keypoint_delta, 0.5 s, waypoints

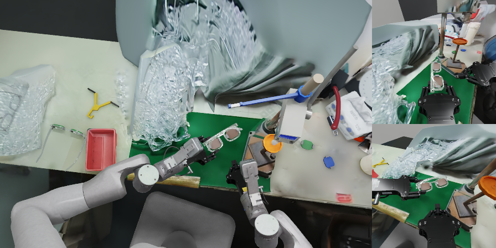R 162 921 135, -19 58 79, 97 -2 24, 0. L 83 916 195, 78 41 47, 52 -1 -86, 44. Camera 1003, 0 96 29, 100 0 0

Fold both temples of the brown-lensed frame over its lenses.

R500499501500498500500498500 L546522534457494578496493497
